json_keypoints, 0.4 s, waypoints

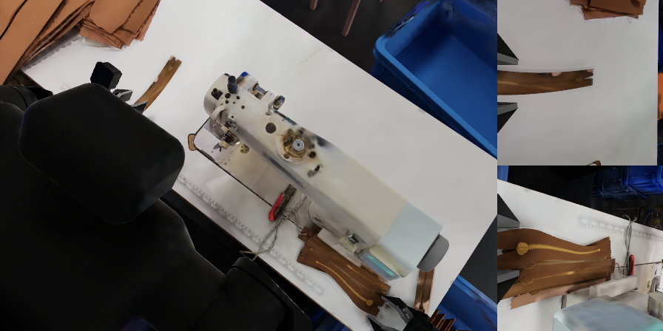R 198 -464 21, 7 77 -64, 99 1 13, 43. L 231 268 45, 68 0 -73, 0 -100 0, 39. Camera 49 -217 1093, 21 16 -97, 62 -79 0
{"right": {"points": [189.3, -556.0, 97.2, 166.9, -464.2, 16.9, 229.3, -463.4, 25.0]}, "left": {"points": [148.8, 268.1, 132.9, 230.6, 238.7, 45.0, 230.6, 297.8, 45.2]}}

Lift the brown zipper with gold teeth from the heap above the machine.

{"right": {"points": [188.4, -555.5, 97.6, 172.9, -464.2, 17.5, 220.9, -463.7, 23.4]}, "left": {"points": [149.5, 267.6, 135.1, 231.9, 237.9, 47.9, 232.1, 296.8, 48.0]}}
